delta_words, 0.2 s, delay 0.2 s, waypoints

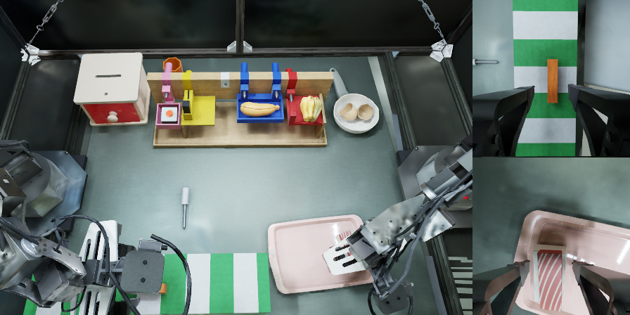R 255 749 142, 15 99 4, -94 16 -31, 51. L -157 578 61, 34 94 0, 2 -1 -100, 38. Camera 770, 0 90 44, 100 -1 0

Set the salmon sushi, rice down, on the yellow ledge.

R away 1 cw 1 close 6 L right 1 tipaway 0 open 1
